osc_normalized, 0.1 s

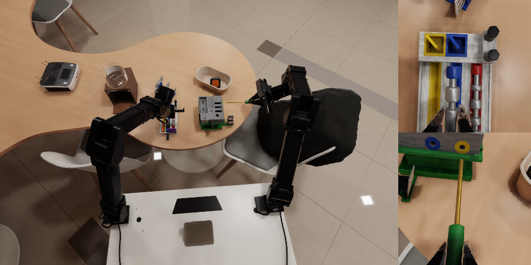R 456 -289 77, 8 83 -55, 100 -4 8, 14. L 436 111 55, 47 -4 -88, -6 -100 1, 11. Camera -139 -7 927, 47 -2 -88, -7 -100 -1

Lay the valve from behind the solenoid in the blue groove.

[0.000, 0.000, 0.000, 0.000, 0.000, 0.000, 1.00, 0.003, 0.003, 0.003, 0.000, 0.000, 0.000, 0.85]
